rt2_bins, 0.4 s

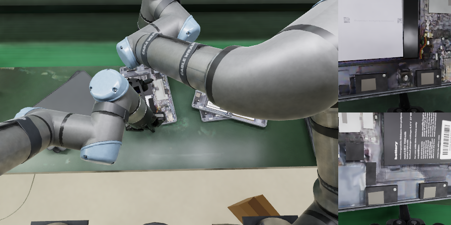R 626 83 21, -4 25 -97, -16 95 26, 0. L 351 39 22, 4 -25 -97, 16 -95 25, 0. Camera 80 -4 747, 41 -2 -91, -2 -100 1

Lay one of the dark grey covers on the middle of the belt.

0 129 129 145 128 128 128 255 127 129 145 128 128 128 254
